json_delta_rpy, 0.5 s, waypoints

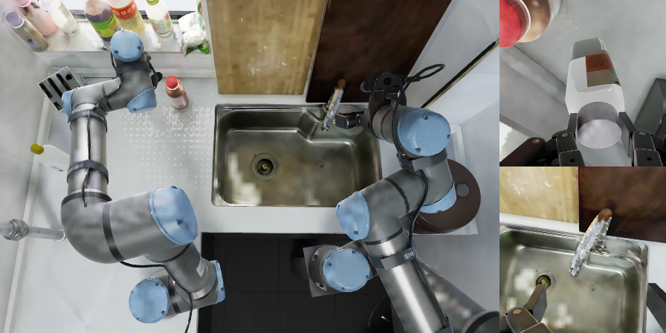R 376 -332 422, 49 0 -87, 1 -100 0, 88. L 697 277 197, 28 22 -94, -61 79 0, 40. Camera 66 -12 1256, 25 -4 -97, -15 -99 0

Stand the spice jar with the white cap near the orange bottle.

{"left": {"position": {"x": 0.8, "y": 0.6, "z": -19.7}, "rotation": {"roll": 0.0, "pitch": 0.1, "yaw": 0.0}, "grip": 0.00}}
